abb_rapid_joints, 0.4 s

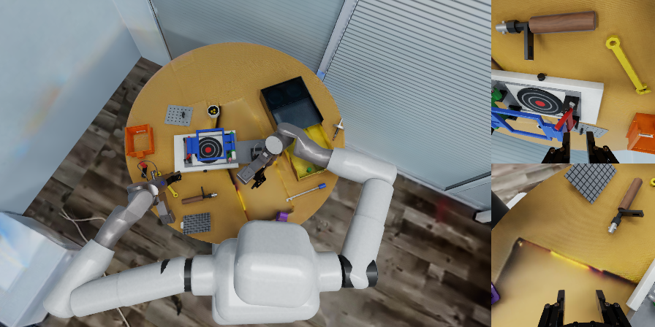R joints 84 27 -96 -91 28 12 71, 325 28 118, -33 38 -87, 74 67 1, 40. L joints -106 102 116 -130 55 -39 -39, 359 320 136, 51 -15 -84, -6 97 -21, 20. Camera 38 52 1227, 31 -1 -95, -2 -100 0
T_ROB_R: MoveAbsJ [84.4,27.2,-95.9,-90.7,28.3,12.4,70.8], vmax, fine, tool0;
T_ROB_R: g_MoveTo 39.6;
T_ROB_L: MoveAbsJ [-106.5,102.2,115.8,-130.2,54.9,-39.0,-38.9], vmax, fine, tool0;
T_ROB_L: g_MoveTo 19.7;

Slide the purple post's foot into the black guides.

T_ROB_R: MoveAbsJ [88.7,32.4,-103.4,-96.1,28.6,0.7,72.4], vmax, fine, tool0;
T_ROB_R: g_MoveTo 46.8;
T_ROB_L: g_MoveTo 20.7;
